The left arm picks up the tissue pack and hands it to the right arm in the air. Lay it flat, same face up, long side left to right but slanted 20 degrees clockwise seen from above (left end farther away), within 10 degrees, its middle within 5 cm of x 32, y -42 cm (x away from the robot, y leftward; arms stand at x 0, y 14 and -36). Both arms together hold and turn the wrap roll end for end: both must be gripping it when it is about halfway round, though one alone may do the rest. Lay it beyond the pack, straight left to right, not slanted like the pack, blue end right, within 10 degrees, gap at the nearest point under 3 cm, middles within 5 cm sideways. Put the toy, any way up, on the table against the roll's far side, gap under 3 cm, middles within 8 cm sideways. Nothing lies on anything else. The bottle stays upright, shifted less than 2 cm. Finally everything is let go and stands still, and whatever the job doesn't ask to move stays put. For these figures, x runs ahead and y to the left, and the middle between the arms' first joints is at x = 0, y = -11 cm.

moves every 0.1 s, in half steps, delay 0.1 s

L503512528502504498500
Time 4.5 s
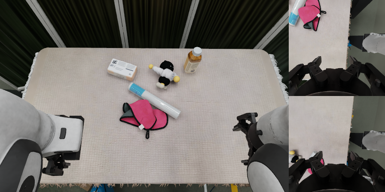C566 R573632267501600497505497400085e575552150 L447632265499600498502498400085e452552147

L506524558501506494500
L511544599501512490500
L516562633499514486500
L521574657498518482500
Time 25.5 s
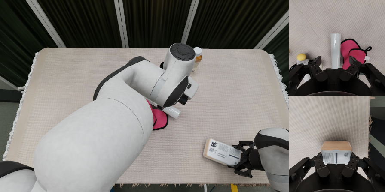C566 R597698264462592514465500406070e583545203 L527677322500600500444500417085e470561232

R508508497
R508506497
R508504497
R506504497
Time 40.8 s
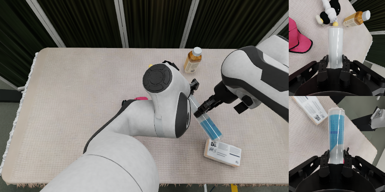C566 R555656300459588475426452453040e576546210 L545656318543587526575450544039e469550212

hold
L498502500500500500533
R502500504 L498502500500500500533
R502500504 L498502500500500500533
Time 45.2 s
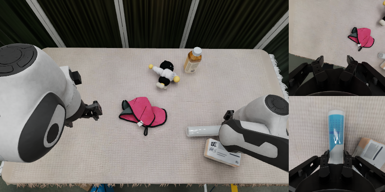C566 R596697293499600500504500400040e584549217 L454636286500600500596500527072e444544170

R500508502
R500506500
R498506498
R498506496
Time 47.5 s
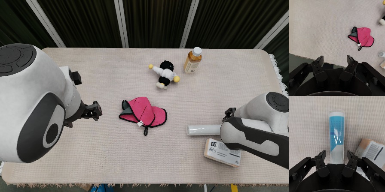C566 R597692294500600499504499400070e582548215 L454636286501600500596499527072e444544170

R432380564500468502515
R407404594500454504506
R386436615498444504500
R377462628495440507500
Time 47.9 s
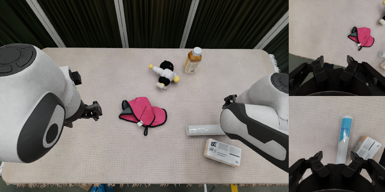C566 R585673307502600502525502403085e577546209 L454636286501600500596499527072e444544170

R379478634493440507500
R384488641492438505500
R389498647492438505500
R389502651492436505500
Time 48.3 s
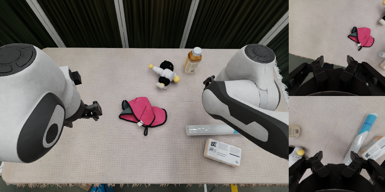C566 R569667323501600503550502413085e577549217 L454636286501600500596499527072e444544170

R388508653492436503500
R384512653492436503500
R382518655492436503500
R380522656490436505500
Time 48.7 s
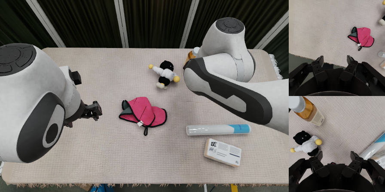C566 R553665342502600502574500433085e577557233 L454636286501600500596499527072e444544170

R380524658492436505500
R380526660492436505500
R402538635492448503500
R421550611492460503500
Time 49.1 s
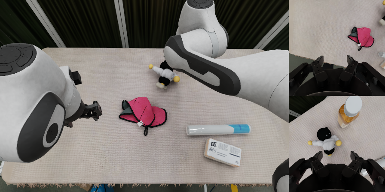C566 R537664361502600501591499458085e574571248 L454636286501600500596499527072e444544170

R452550576494474505500
R475540549494484505500
R489528529494490503500
R492516517496492502500
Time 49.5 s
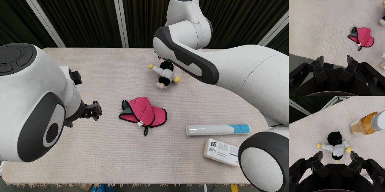C566 R532669369501600500594499465085e570582257 L454636286501600500596499527072e444544170

R489512511496494502500
R487512507496494502500
R487514507496494502500
R491512507
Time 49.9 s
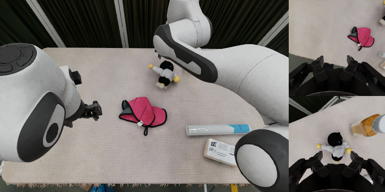C566 R532670370500600499595499468085e570584258 L454636286501600500596499527072e444544170

R495506507
R500500504
R502496502
R502494500
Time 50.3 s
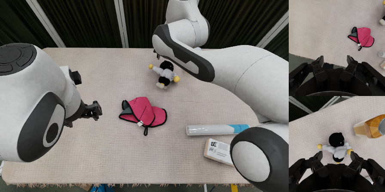C566 R531671371500600498595500469085e569586259 L454636286501600500596499527072e444544170

R500496498
R500498496
R502500496
R502500496
R502500496
R502500496
R502500496
R502500496
R502500496
R502500496
R502500496
R502498498
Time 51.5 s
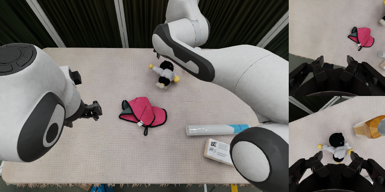C566 R531671371500600498595500469085e569586259 L454636286501600500596499527072e444544170

R502498498
R502496498
R502496498
R505516510
R508536521
R510564533
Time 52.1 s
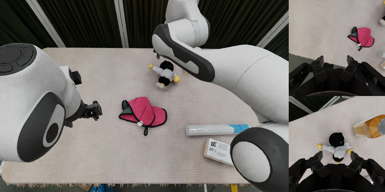C566 R531671371500600498595499469085e569587260 L454636286501600500596499527072e444544170

R509588545
R503586550
R497588547
R492580541506500501500
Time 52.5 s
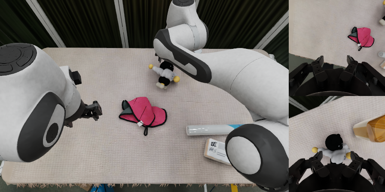C566 R534682372501600496595498468085e569592262 L454636286501600500596499527072e444544170

R490570535506498501500
R489550533506498501500
R489540531506500501500
R491536531508500501500
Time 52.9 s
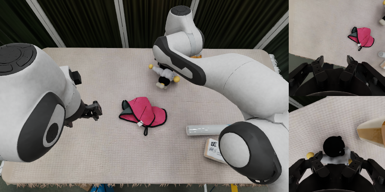C566 R533689373501600495595498468085e569597264 L454636286501600500596499527072e444544170

R493536531508500501500
R493536529506500501500
R493536527506500501500
R493536527506500501500
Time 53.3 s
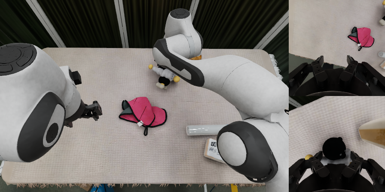C566 R533692373501600496595498468085e569599265 L454636286501600500596499527072e444544170

R493534527506500501500
R493534527506500501500
R495528527506500499500
R495526527506500499500
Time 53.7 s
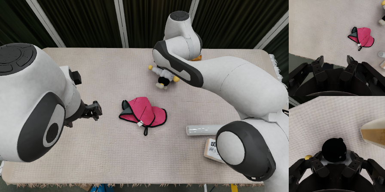C566 R533694374500600496595499468085e569600265 L454636286501600500596499527072e444544170

R495522527506500499500
R495520527506500501500
R495518527506500501500
R495518525506500501500
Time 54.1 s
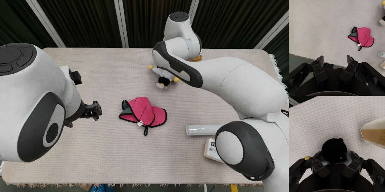C566 R533695374501600496595498468085e568601265 L454636286501600500596499527072e444544170

R494516523
R494510519
R496504515
R497498508
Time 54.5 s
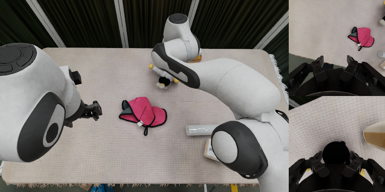C566 R532698376500600499595499468085e567603266 L454636286501600500596499527072e444544170

R500494504
R502492500
R502492498
R502494496
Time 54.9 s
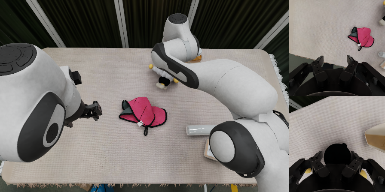C566 R532698377500600499595500468085e567605266 L454636286501600500596499527072e444544170

R501496494
R501496494
R501496494
R501496494
R501496494
R501496494
R501496494
R501496494
R501496494
R501498494
R501500494
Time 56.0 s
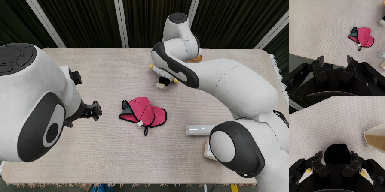C566 R532697377500600499595500468085e567604266 L454636286501600500596499527072e444544170

R501500494
R499500494
R500500496
hold
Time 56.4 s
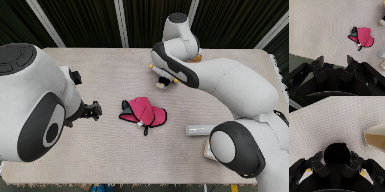C566 R532697377500600499595499469085e567604266 L454636286501600500596499527072e444544170

hold
hold
hold
hold
